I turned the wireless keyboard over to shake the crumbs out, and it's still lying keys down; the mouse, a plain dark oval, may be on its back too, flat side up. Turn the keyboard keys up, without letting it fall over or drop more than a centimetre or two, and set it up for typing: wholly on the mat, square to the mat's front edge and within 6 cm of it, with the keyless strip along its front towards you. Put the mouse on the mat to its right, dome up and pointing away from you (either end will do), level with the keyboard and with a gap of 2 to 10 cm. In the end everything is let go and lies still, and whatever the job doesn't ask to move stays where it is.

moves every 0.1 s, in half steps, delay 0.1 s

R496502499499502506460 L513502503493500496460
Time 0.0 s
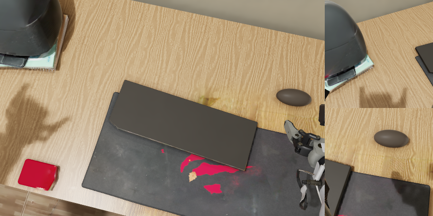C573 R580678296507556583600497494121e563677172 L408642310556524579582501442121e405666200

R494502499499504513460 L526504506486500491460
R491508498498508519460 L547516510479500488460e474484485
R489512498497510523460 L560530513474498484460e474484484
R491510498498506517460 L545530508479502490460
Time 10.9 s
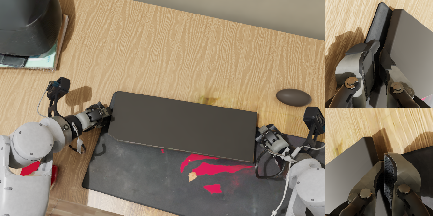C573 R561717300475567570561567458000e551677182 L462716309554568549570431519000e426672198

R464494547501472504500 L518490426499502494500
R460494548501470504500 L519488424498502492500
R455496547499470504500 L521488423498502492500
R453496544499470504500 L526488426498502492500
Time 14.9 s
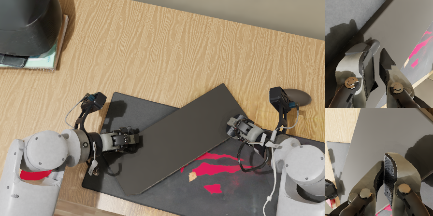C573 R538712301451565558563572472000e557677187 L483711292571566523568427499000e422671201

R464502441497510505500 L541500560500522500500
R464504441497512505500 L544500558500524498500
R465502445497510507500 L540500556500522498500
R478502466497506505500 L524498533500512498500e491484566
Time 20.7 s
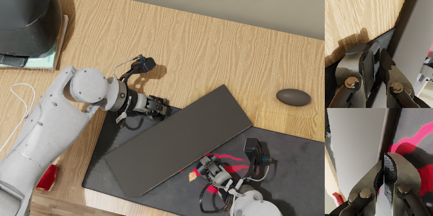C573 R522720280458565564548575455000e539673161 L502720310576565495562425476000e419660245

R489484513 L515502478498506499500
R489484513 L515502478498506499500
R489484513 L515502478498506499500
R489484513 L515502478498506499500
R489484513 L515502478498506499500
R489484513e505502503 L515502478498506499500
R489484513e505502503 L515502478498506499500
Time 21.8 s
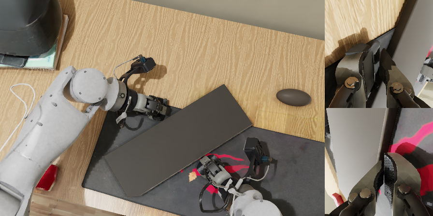C573 R522720280459565564548575455000e540674161 L502720310576565495562425476000e419660245

R492490508 L514502480498506499500
R492490508 L514502480498506499500
R492490508 L514502480498506499500
R492490508 L514502480498506499500
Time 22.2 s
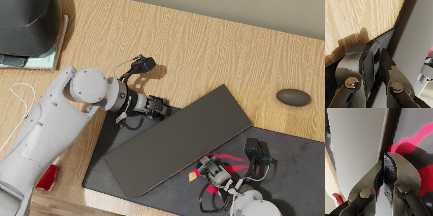C573 R522720280459565564548575455000e540674161 L502720310576565495562425476000e419660245

R492490508 L514502480496506499500
R492490508 L514502480496504499500
R492490508 L514500480
R492490508 L514500480
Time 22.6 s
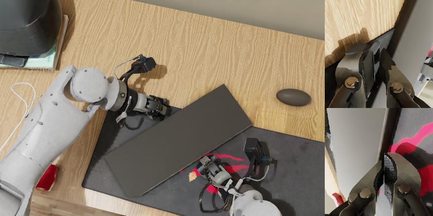C573 R522720280459565564548575455000e540674161 L502720310576565495562425476000e419660245

R486480509 L518492479498506499500
R479472509 L524482478498506499500
R483470514504494501500 L519480477499500496500
R482472519507488503500 L513482476499496494500
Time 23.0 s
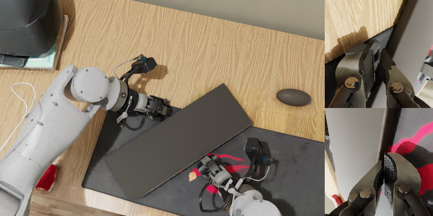C573 R523720280460566564549574454000e540674161 L502719310575566495563426477000e418660245

R485476526509482502500 L508486472497490495500
R488480529509478502500 L507486470499488494500
R492480537508474500500 L508486463499486494500
R493480539508472500500 L507486461498482492500
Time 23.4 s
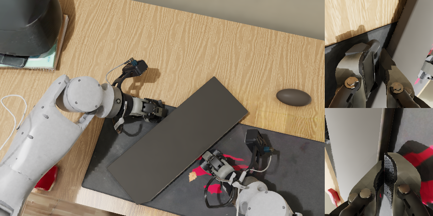C573 R524719283454566560555574461000e546676167 L499718309575567505566427484000e413662238

R490480543508470500500 L509486457498480492500
R486482544508468500500 L510486453498478492500
R483482549508466500500 L511482450498478492500
R476482547508464500500 L511482450498476492500
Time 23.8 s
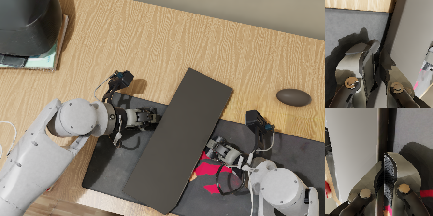C573 R526719291446566552563573474000e555677179 L495719304572567520568427498000e408665225

R467484545509464502500 L514480454500474492500
R467486545506464501500 L519482450500474492500
R463486543506464501500 L525480449500476492500
R458484542509464502500 L528478452500476490500
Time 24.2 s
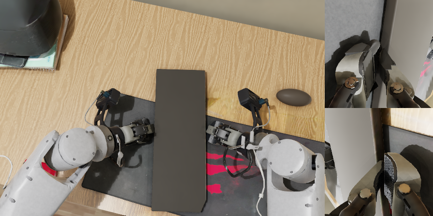C573 R525719300437566541569572492000e561675195 L491719298565567537568427513000e407667209

R455488535507464503500 L534476459500476490500
R454488533505468503500e518466578 L536476461500478490500
R459486518503480503500e515476548 L535474473502488491500
R461490509502480501500 L539474474502492489500e532504462
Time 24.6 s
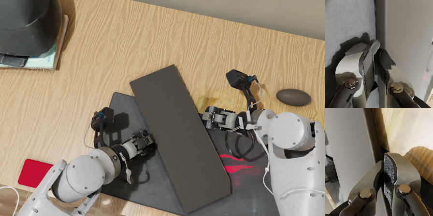C573 R523719308431565531570571508000e566670210 L491719292556567548564428527000e411668196

R459496508503476503500 L537474481502488491500
R459494508501478504500 L534474486502488491500
R458494506501482504500 L530476489504492491500
R457494502501484504500 L531476491504492491500
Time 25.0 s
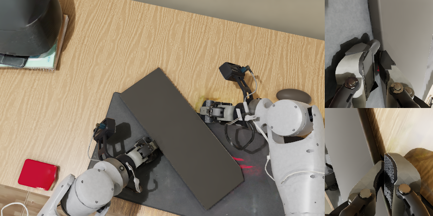C573 R521719311429565525570569518000e567665217 L493719289551567554560427533000e416668189

R459494501501486504500 L531476493503494493500
R461494499501486506500e502482526 L531476493503496493500
R461496499501486506500e502480526 L532476495504496491500
R464500496500484502500 L535476492504494489500
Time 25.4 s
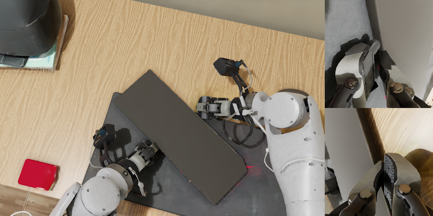C573 R519719313427565521568570523000e567662222 L493719288547567558558428537000e419667185

R466498496500488502500 L535476492502498491500
R468498493499492502500 L530478495502502491500
R469498491499494504500 L527478500504502493500
R469496489499494504500 L525478502504502493500
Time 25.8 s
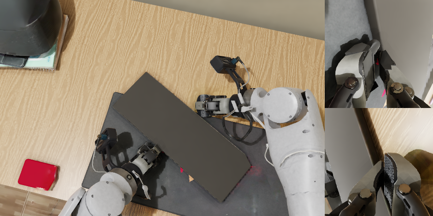C573 R518719314426565518568569526000e567659226 L495719286545567559556427539000e422667183

R471496488499494504500 L523476503503504493500
R471498488499494504500 L523476503502504491500
R471498488499494504500 L523478503504504491500
R471498488499494504500 L524478505504504493500
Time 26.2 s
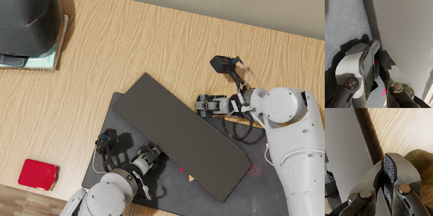C573 R518719314426565518567569526000e567659226 L495719286545567559556427539000e422667183

R471498488499494504500 L522478505504502493500
R471498488499494504500 L522478505504502493500
R484498493499494502500 L513488501504504493500
R498498499499496502500 L502498500504504493500
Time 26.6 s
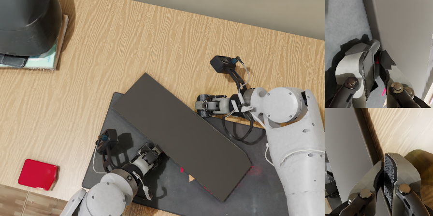C573 R518719314426565518567569527000e567659226 L495719286546566559556427539000e422667182

R501496504 L497494495
R503496512 L491492490
R507486511500504502500 L490486500
R507476504500510502500 L489480515
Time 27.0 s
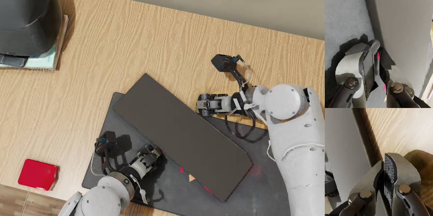C573 R519719315425564517566570526000e567657227 L495718285549564559554425537000e420666181

R513480495502524500500 L489474525502502500500
R518484490502534500500 L490472529502504501500
R520490481504534501500e528548416 L489476540505510503500
R525490482504536501500e522540419 L489478552507516503500
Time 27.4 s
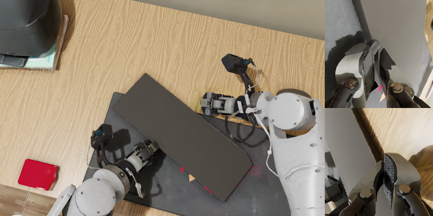C573 R522715315430564531570570513000e570665217 L493715288550564558556425535000e418667185

R527494475501536498500 L485484559507518504500
R527490473502536500500 L485484561508518506500
R531490472502536500500 L484486563506518507500
R532492470502536500500 L485488567505516505500
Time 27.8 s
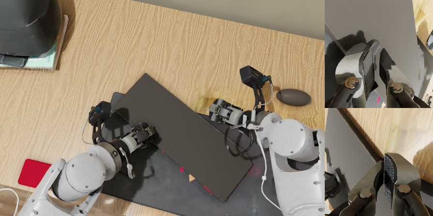C573 R528713311442564550572569494000e572672201 L491712299555564553563426524000e413668198

R534492468502536500500 L483490570507516504500
R536492467502536500500 L485490567507516504500
R535494465502536500500 L485492567507514504500e498496564
R535494463502536500500 L487492567507516503500
